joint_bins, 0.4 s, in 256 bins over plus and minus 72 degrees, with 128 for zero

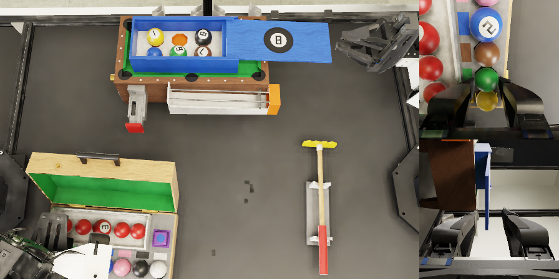R joints -88 13 51 -88 -90 -67, 258 -253 157, 0 100 5, -2 -5 100, 30. L joints -33 -11 49 1 50 -28, -124 259 56, -1 -4 -100, -100 8 1, 28. Camera -144 -2 782, 33 0 -95, -1 -100 -1

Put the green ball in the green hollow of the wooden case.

128 128 128 127 128 128 118 128 128 128 128 128 128 0
